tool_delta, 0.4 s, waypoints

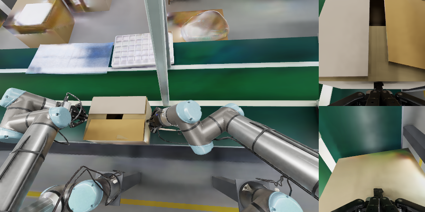R -118 680 193, -58 80 12, -21 0 -98, 1. L -441 678 215, 46 89 -2, -3 0 -100, 0. Camera 869, -9 92 38, 100 10 0

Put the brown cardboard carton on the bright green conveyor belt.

R621475407500499501499 L644500573499501502499
